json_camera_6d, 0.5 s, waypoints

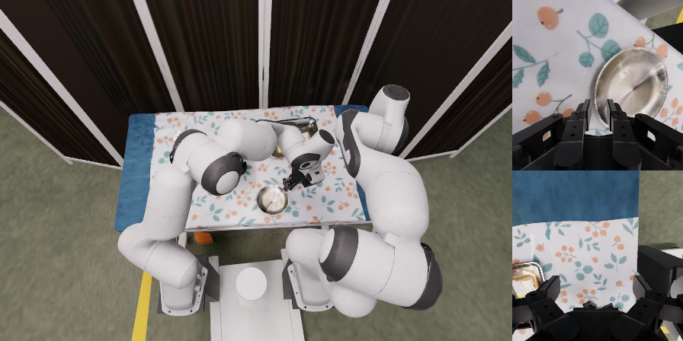R 373 -52 1073, 2 47 88, 1 88 -47, 85. L 142 72 1287, -32 58 75, -82 22 -53, 20. Camera 1235, -1 -46 -89
{"right": {"position": [0.373, -0.052, 1.073], "rotation": [1.000, -0.017, -0.010, 0.010, 0.883, -0.469], "gripper": 0.085}, "left": {"position": [0.142, 0.072, 1.287], "rotation": [0.475, 0.782, -0.405, -0.819, 0.224, -0.528], "gripper": 0.020}}

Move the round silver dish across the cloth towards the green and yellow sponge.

{"right": {"position": [0.372, -0.052, 1.073], "rotation": [1.000, -0.017, -0.011, 0.010, 0.882, -0.471], "gripper": 0.085}, "left": {"position": [0.146, 0.080, 1.301], "rotation": [0.475, 0.780, -0.407, -0.821, 0.226, -0.524], "gripper": 0.020}}
